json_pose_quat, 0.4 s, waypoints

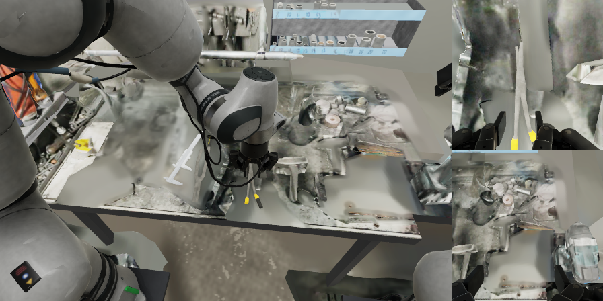R 355 -376 391, 48 1 -88, 0 -100 -1, 89. L 372 11 59, 1 1 -100, 5 -100 -1, 40. Camera -103 2 704, 65 12 -75, 13 -99 -4
{"right": {"position": [0.355, -0.376, 0.391], "rotation": [0.004, -0.968, 0.001, -0.249], "gripper": 0.089}, "left": {"position": [0.372, 0.011, 0.059], "rotation": [0.004, -1.000, -0.023, -0.004], "gripper": 0.040}}

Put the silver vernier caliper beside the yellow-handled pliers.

{"left": {"position": [0.371, 0.012, 0.062], "rotation": [0.002, -1.000, -0.023, -0.001]}}
